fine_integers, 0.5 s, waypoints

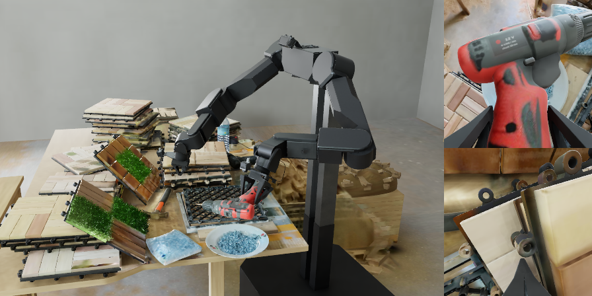R 525 -114 87, 2 -32 -95, -48 -83 27, 0. L 417 396 187, 50 23 -83, 42 -91 1, 57. Camera 984 1687 878, -32 -88 -34, -94 34 0
52547,-11382,8713,27376,-6892,1475,0,41682,39578,18673,-28298,-6281,-8564,5733

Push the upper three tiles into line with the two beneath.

53367,-6940,8457,28223,-6489,2314,0,41671,39570,18647,-28297,-6286,-8572,1630
